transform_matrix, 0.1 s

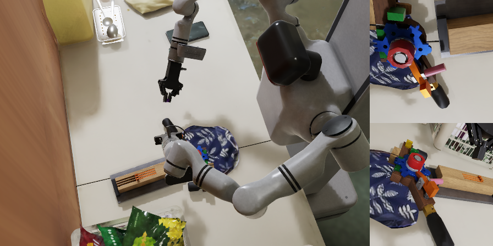R 340 -211 87, 36 67 -65, 90 -6 44, 11. L 370 -42 149, 0 -62 -79, 100 -1 0, 0. Camera 436 542 1385, -9 -44 -89, -98 21 0
right matrix: -0.250 0.897 0.364 0.340 0.741 -0.064 0.668 -0.211 0.623 0.437 -0.649 0.087; gripper: 0.011
left matrix: 0.006 1.000 -0.002 0.370 0.788 -0.006 -0.616 -0.042 -0.616 0.002 -0.788 0.149; gripper: 0.000

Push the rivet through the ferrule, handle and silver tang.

right matrix: -0.154 0.922 0.356 0.336 0.664 -0.170 0.728 -0.180 0.732 0.348 -0.586 0.090; gripper: 0.000
